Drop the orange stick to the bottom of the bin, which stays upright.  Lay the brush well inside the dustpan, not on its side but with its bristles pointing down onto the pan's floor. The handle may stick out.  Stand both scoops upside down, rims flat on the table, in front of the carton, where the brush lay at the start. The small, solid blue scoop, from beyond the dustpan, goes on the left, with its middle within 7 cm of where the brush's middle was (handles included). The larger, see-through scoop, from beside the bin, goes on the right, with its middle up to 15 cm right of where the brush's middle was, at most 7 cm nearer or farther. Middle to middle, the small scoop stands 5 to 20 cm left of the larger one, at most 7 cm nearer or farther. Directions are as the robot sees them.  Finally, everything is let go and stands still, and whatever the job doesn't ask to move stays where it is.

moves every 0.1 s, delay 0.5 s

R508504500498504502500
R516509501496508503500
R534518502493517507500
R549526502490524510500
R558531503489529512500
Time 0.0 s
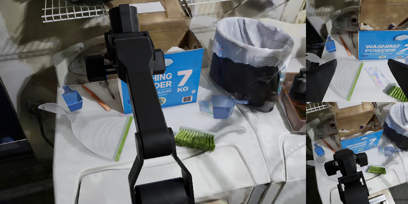C541 R478602403482562577598502521086

R559531503489530512500
R559532502488529512491
R559532502487529512491
R559531503488529513491
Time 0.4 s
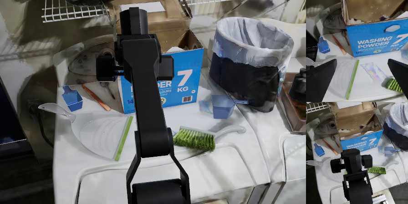C541 R488607403491566575600508504086

R559530503488530514495
R558530502489531515490
R558530501489532515500
R557532502489532514494
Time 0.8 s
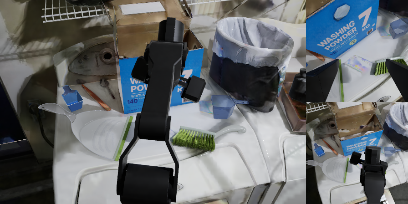C541 R512620404509577563590521461076

R556533503490531514500
R550537502490527513500
R545539502490524512500
R527534501492515509500
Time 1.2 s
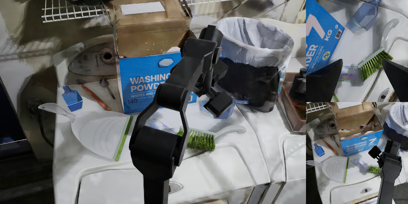C541 R536632404516589543560526424062

R513526500495507506500
R503513501498502502500
R501504501
hold
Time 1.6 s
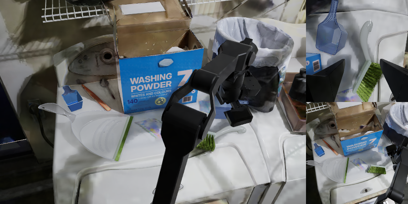C541 R557647404512597523519520404059

hold
hold
R502510502499501503500
R506521504498501507500
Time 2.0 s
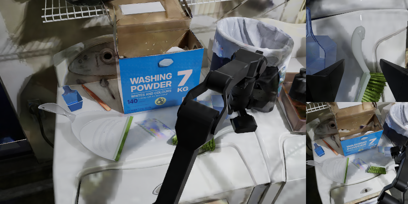C541 R562656405508598516508515401059

R508532505495501509500
R508538506493501509500
R505531506493500507491
R502522503495500505491
R501509502498500502460
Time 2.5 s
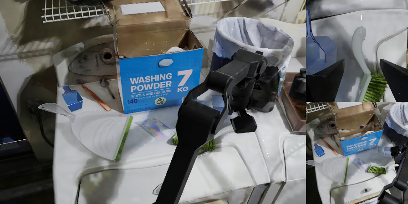C541 R563658405506599515507514401059

R501504501499500500460
R500502499499500500464
R500502499500500500472
R500502499500500500472
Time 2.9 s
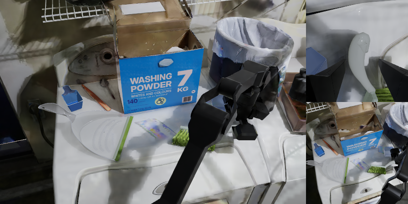C541 R565671407495600506505506400049

R501502498499500500472
hold
hold
hold
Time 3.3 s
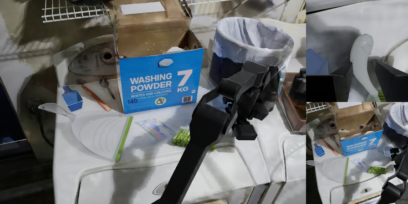C541 R565672408494600506505506400029

hold
hold
R498491499501500500490
R496481498502499500490
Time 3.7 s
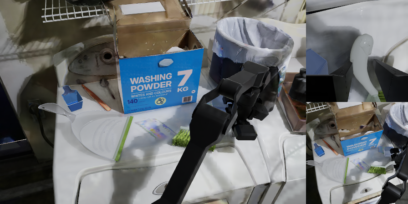C541 R565672408494600506505506400029

R482465496510493497490
R469452494518487495490
R454453496525482493490
R446459498528480492490
R439466502530480491490
R436469505532481491490
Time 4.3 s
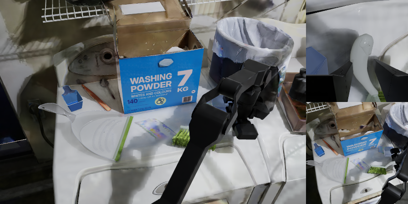C541 R564668406494600507506508400029

R435473510532484494490
R435475514533485496490
R434478518533487500490
R434479519533488504490
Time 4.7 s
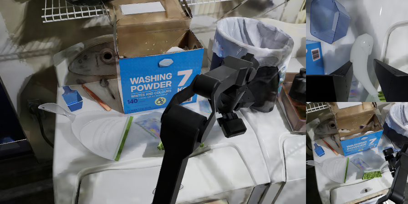C541 R543649405498590544535542416029

R433482521532490509490
R433484523532490512490
R438491522529491515490
R442498521527491517490
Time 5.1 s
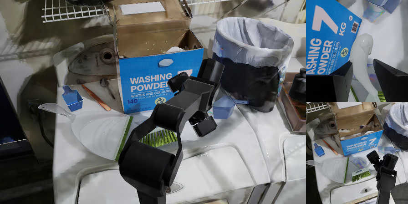C541 R517640410491562578552570451029

R463506514517494513490
R480511507509496507490
R494508503503499502490
R496501500
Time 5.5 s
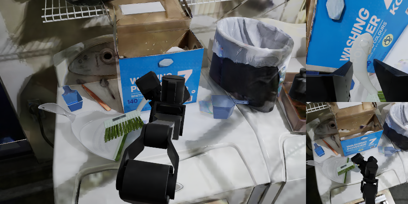C541 R491635420472522594543590492029

R499498500
R499498500
R499498500
R499497500
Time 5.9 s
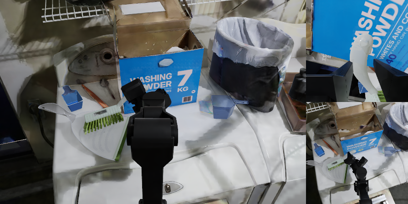C541 R481639424466503594532594508029

R499498500
hold
hold
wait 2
R499509499
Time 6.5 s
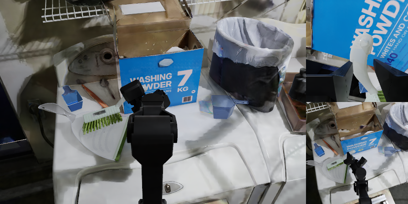C541 R481639424466502594532594509029

R498518498501500499490
R498519498
R499516499
R500510500
R499504500
R500502500500500500540
R499501500500499500540
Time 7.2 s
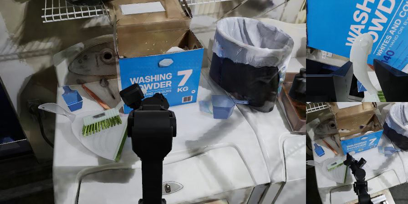C541 R480642423466501594532594510029

R500501500500500500539
R501500500500500500518
hold
hold
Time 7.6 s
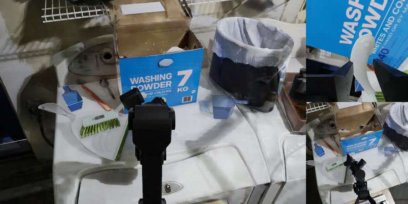C541 R480645423466501594532594511030

hold
hold
R503499493
R507498485499501499500
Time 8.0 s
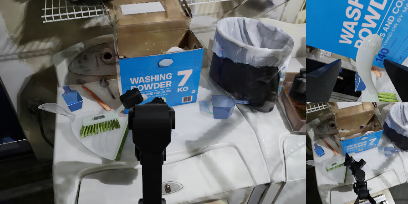C541 R480645424466501594532594511069

R524497476499505492500
R537496470498509485500
R552499477497513475500
R558500486496515469500
R563501493495516466509
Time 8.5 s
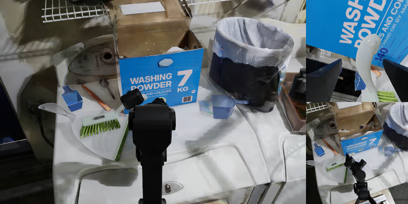C541 R481645422466501594532594510069

R563501497495515466509
R564504497494514466510
R564504496494513467500
R563507496493512468507
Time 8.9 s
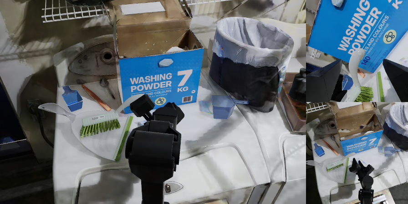C541 R497644412480511597555583502069

R563509495493511469500
R558515500492509474500
R553519505491508478500
R534518509493505488500
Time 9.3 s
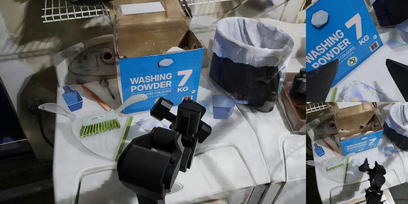C541 R525645410510522597588543481082

R518515510495502495500
R506509507
R502503503
hold
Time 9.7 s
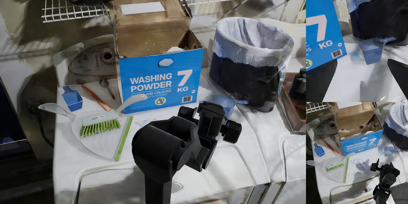C541 R546650409529525593594509468085

hold
hold
R503503508
R506506515
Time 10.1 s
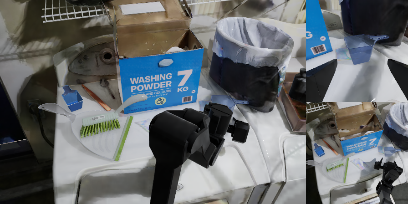C541 R553655412534528590594500465085

R510511525
R512516532501501500500
R513517532
R511514528
R509510520
R505507514
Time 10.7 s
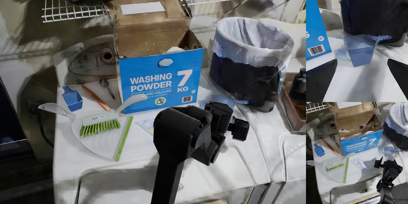C541 R555657416533528590594500465085

R503504507500500500482
R502502502500500500482
R500500500500500500492
R501500500500500500495
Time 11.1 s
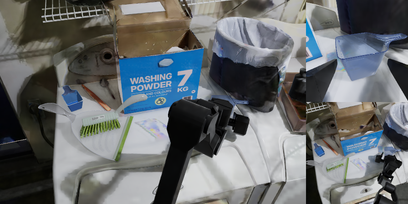C541 R559663428534527590594500465085

R501500500500500500495
R500500500500500500495
R500500500500501500505
hold
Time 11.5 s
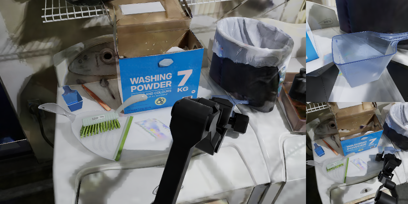C541 R560664430534527590594500465073

R499491495499500498500
R498483491498499496500
R500474487491497481500
R501471484484495467500
R503474484477494458500
R507480485475494455500
R508484486472494454500
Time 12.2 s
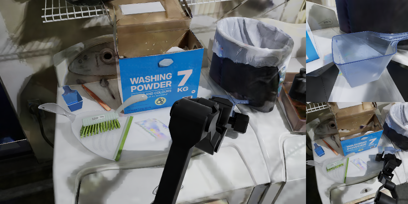C541 R560661429535528590593498465073

R509485486471494454500
R512486483469497455500
R515486481467499456500
R518489487465499458500
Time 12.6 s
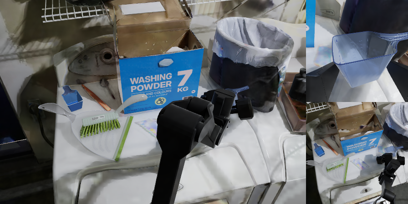C541 R561651423542533585580443482073

R519491494464497459500
R521493500463494461500
R521496504461492463500
R520499507459491465500
